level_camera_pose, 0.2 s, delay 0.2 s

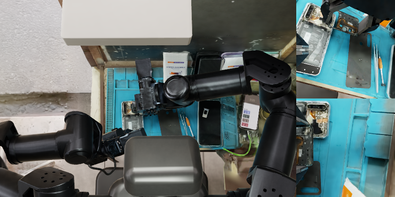R -1 1257 246, -1 100 0, 99 1 13, 68. L -64 1258 155, 37 86 37, 36 23 -90, 4. Camera 1302, 0 98 22, 100 0 0
R500814312499600500599501513068 L484814289537586537536523410004

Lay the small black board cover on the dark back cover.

R514815307500600499598500518058 L476808300519590540522536409016
